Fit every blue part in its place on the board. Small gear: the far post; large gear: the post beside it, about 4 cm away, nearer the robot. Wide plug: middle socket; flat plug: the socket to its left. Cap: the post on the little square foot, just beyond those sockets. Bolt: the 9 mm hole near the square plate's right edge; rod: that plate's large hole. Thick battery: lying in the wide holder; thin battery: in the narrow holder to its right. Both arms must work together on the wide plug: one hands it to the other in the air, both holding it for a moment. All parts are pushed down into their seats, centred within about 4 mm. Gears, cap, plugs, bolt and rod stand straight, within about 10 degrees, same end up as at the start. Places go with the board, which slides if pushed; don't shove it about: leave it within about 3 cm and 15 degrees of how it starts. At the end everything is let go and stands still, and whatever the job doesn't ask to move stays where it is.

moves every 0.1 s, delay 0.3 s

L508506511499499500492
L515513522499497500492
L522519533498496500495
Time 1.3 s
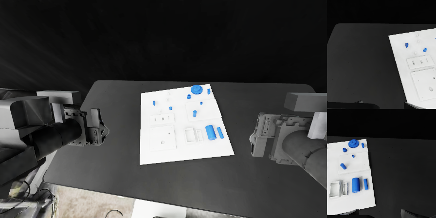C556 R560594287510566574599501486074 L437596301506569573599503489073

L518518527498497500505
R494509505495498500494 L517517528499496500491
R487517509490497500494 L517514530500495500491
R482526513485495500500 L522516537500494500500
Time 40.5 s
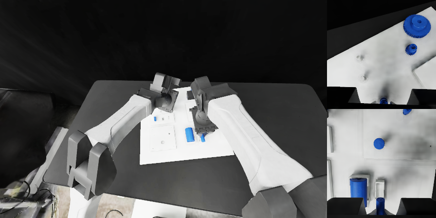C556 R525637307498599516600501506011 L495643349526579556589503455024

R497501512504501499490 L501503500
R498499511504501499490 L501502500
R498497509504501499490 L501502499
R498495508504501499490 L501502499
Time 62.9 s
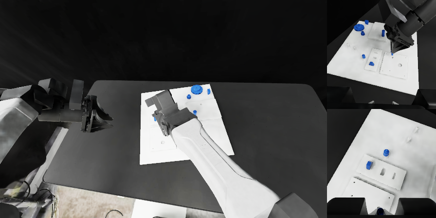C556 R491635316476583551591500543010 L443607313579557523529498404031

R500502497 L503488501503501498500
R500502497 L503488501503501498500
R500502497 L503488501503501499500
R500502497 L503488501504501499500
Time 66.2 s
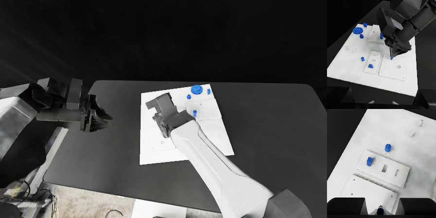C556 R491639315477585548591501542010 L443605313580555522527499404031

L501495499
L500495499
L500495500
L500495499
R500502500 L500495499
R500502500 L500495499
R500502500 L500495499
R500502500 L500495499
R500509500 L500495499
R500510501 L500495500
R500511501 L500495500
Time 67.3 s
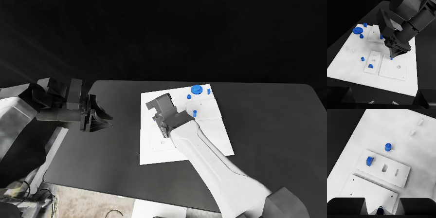C556 R491639315477584548591501542010 L443605313580555522527499404031

R500511500 L500496500
R500512501 L500496500
R500513501 L500496500
R500513501 L500496499
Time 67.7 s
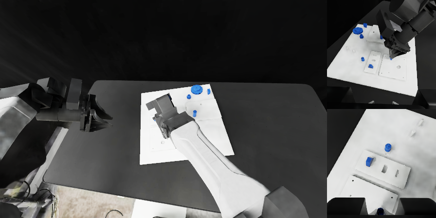C556 R491640315477584549591501542010 L443605313580555522527499404031

R500511501 L500496499
R500512501 L500496499
R500512501501500501491 L501497500
R500512500503500502491 L501497500
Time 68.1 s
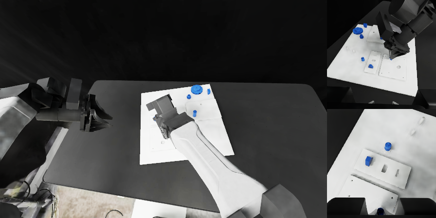C556 R491641315477584549591501542009 L443605313580555523527499404031

R501512500504500502491 L500498500
R501511499505500503491
R501511499506500503491
R501511499506500503491
R501510499505500503491
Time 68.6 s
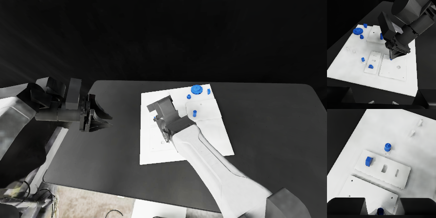C556 R491641315475581553591501542009 L443604313580555523527500404031

R501510499503500502491
R501509499502500501491
R501509499
R501509499
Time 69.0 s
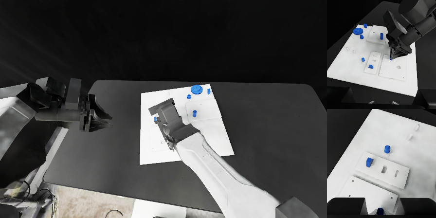C556 R491641315472576559591501542009 L443604313580555523527500404031

R501508499
R501508499
R500500500500500500491
hold
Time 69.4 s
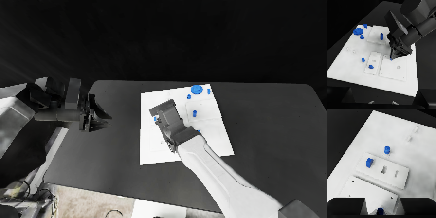C556 R491641315472575560591501542009 L443604313580555523527500404031

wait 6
R500501500500500500514
R500500500500500500513
R500500500500500500513
hold
hold
hold
hold
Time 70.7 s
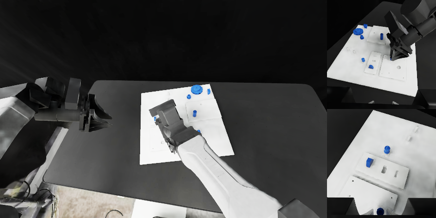C556 R491641315472575560591501542022 L443604313580555523527500404031

R502482501
R503465502
R517461508497503499500
R528459515497507499500
R532468514496508499500
R542482512493509498505
R544492510490509497505
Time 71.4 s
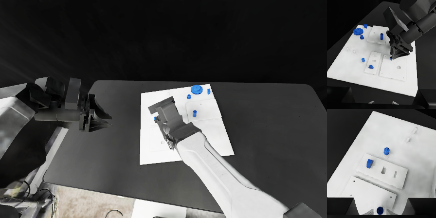C556 R492635317473576559592501540022 L443604313580555523527500404031

R543496511490509496500
R544501513489510496500
R545505511487510496500
R542506508487510496500
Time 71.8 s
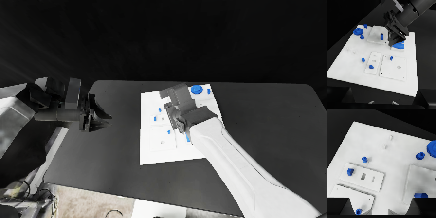C556 R505628324480578559595501530028 L443604313580555523527500404031

R536511509489508497500
R528515508492506498500
R521517508494504498500
R513518507495503498500
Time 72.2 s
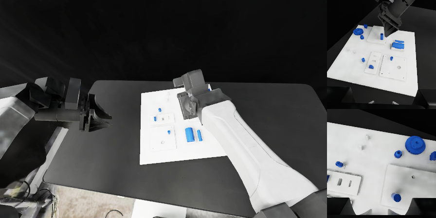C556 R517629330488583555598501520028 L443604313580555523527500404031

R508514508497502499500
R505510508
R505507508
R505505509
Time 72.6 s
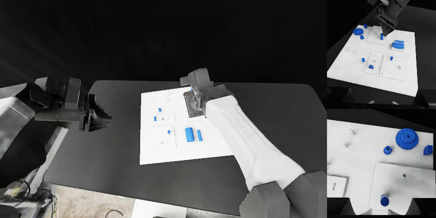C556 R520635332490586551598501517028 L443604313580555523527500404031

R505505510
R505505511502501500500
R505505512503501500500
R505502512503501500500
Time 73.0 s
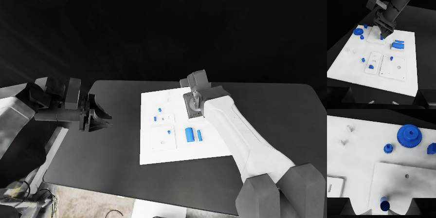C556 R520638332491587549598501517028 L443604313580555523527500404031

R506501510
R506502508
R506502507
R506501507
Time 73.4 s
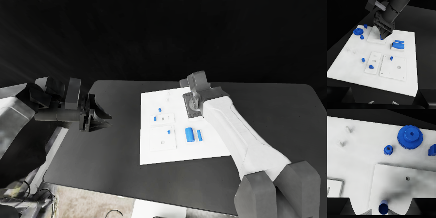C556 R520639334491586550598501517028 L443604313580555523527500404031

R506501506
R506501506
R506501506
R506501506
R506501506
R506501506
R506500506
R504499505
R501497503
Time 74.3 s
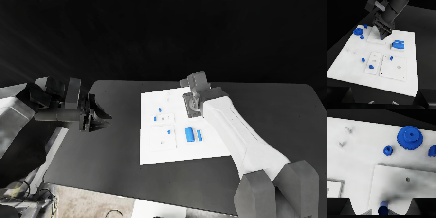C556 R520639334491586551599501517028 L443604313580555523527500404031

R500496502
R499496501
R499496501
R499496501
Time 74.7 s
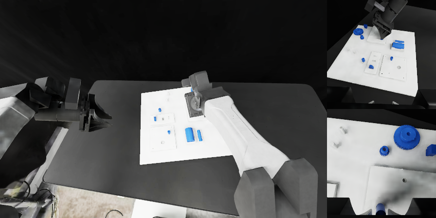C556 R522640335491586551599501516028 L443604313580555523527500404031

R499496501
R499496501
R499496501
R499497501
R499496501
R499497501
R499496501
R499496501
R499496501501500500472
R499497501501500500472
R499497501501500500486
R499497501501500500487
R499497501501500500487
R499497501500500500487
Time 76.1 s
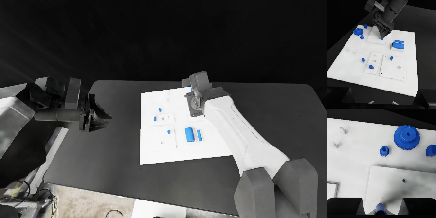C556 R522640335491586551599501516013 L443604313580555523527500404031

R499478500
R499458500
R491452492500497500490
R484456483499495500490
R477480465493493498490
R470492452490490497490
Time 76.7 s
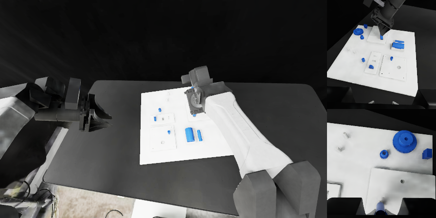C556 R521630338490584554599501516013 L443604313580555523527500404031

R465491450492489497490
R473488459495491498490
R476486463497491498490
R476487464497491498490
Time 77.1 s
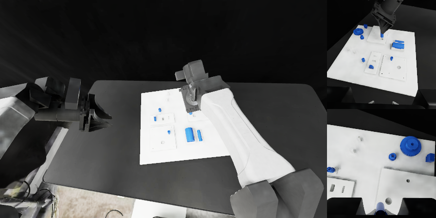C556 R513629330488587548597500523013 L443604313580555523527500404031

R474490460496490498490
R479489467497492498490
R476490464497491498490
R476490462496491498490
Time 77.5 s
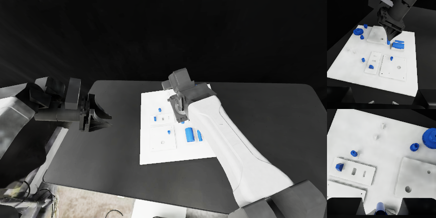C556 R505628321486589543595500531013 L443604313580555523527500404031

R474490457496490498490
R479490464496492498490
R479493467497492499490
R482496472497493499490
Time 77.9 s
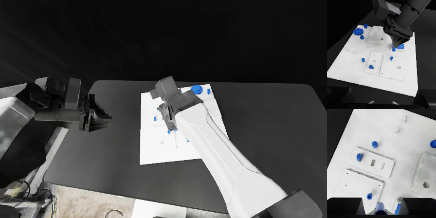C556 R496628312483591539592500540013 L443604313580555523527500404031

R484498473497494499490
R489496479498496499490
R492499486
R495502492
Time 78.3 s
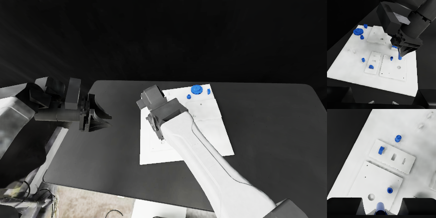C556 R489630305482592535588500547013 L443604313580555523527500404031

R498505496500500500490
R498507498
R497509499
R497510499
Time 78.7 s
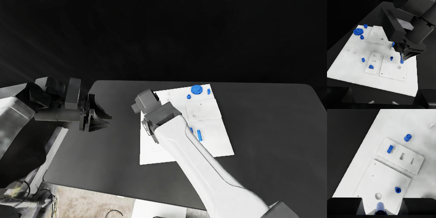C556 R486630304481592535587500549013 L443604313580555523527500404031

R497512499499500500490
R496515499
R497515497
R498514496
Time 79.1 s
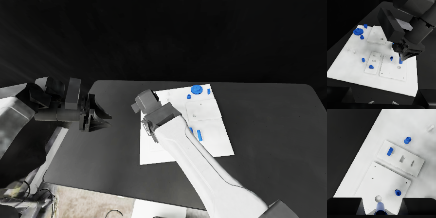C556 R485630305480591536587500549013 L443604313580555523527500404031

R499512494
R500510493
R500510493
R500510493
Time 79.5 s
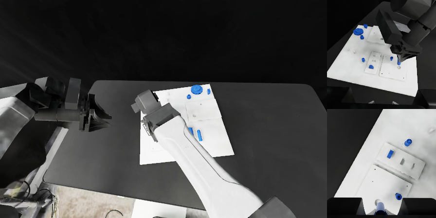C556 R485632306479591537587500549013 L443604313580555523527500404031

R500510493
R500510493
R500510493
R500510493
R500510493
R500510493
R500509493
R500507494
R500504496
R500501497
R500500498
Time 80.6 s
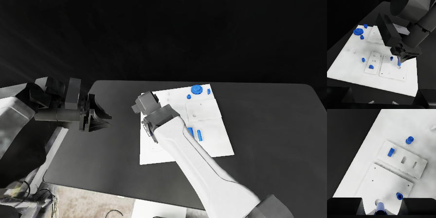C556 R485634305480591535587500549013 L443604313580555523527500404031

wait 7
R500502498
R500505498498500500490
R500505498
R499506499
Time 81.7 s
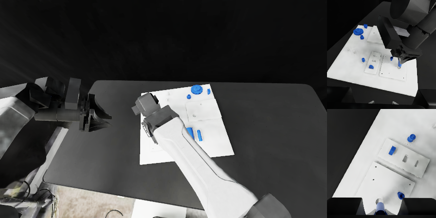C556 R485635304480592535587500549013 L443604313580555523527500404031

R500508499498499499490
R500508499
R499508500
R499507500498499500490
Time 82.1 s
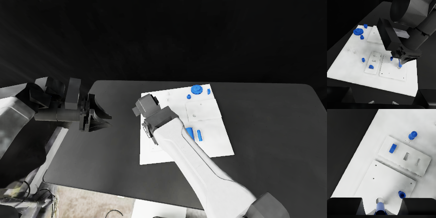C556 R485636304481592533587500549013 L443604313580555523527500404031

R499505500
R499508500498499499490
R500500500500500500490
hold
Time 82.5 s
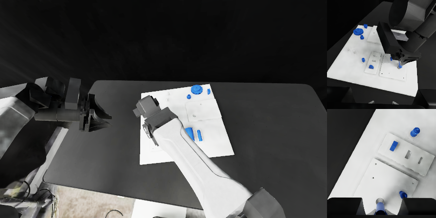C556 R485638303482593532587500549013 L443604313580555523527500404031

hold
hold
hold
R500501500
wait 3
R499504501
R498504502
R498505503
R497505504
R496506505
R496506507
R497506506
R498505504
R499504502
R500504501500500500490
R500503500503500502490
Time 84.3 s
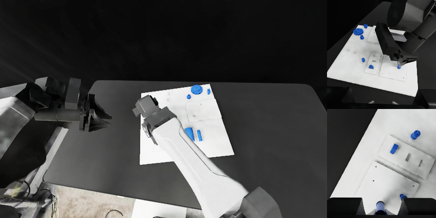C556 R484638305481592533587500549013 L443604313580555523527500404031

R501502499505500503490
R501502498507500504490
R501502498507500504490
R501502498507500504490
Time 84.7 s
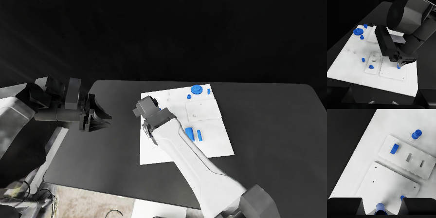C556 R484639305480592535587500549013 L443604313580555523527500404031

R501502498507500504490
R501501498505500503490
R501501499504500502490
hold
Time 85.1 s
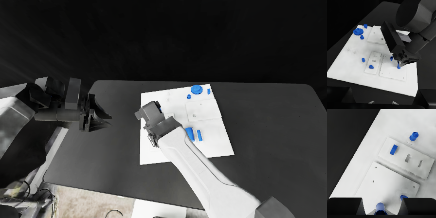C556 R484640304476588542587501549013 L443604313580555523527500404031

hold
hold
R501500498
R500500500
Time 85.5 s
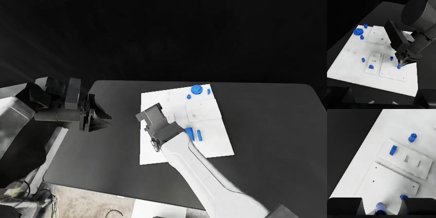C556 R485640304474586545587501549013 L443604313580555523527500404031

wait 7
R500500500500500500514
R500500500500500500513
R500500500500500500513
hold
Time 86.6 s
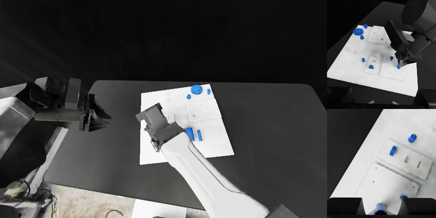C556 R484640304474586545587501549013 L443604313580555523527500404031

hold
hold
hold
hold
